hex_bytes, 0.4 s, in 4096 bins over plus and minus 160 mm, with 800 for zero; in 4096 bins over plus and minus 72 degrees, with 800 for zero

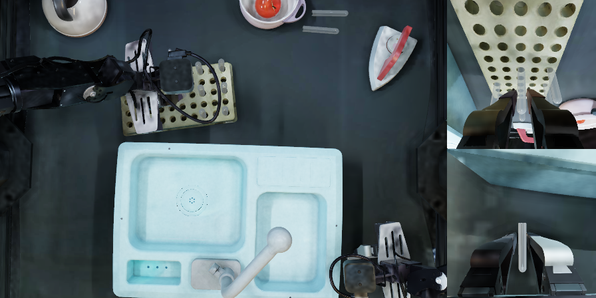R 262 861 -177, -35 94 -3, -8 1 100, 12. L -86 803 137, 52 85 7, -13 0 99, 8. Camera 875, 0 100 4, 100 0 0

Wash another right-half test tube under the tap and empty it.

84675A7C182981A807CC37D28087D17FD7F7809FFF
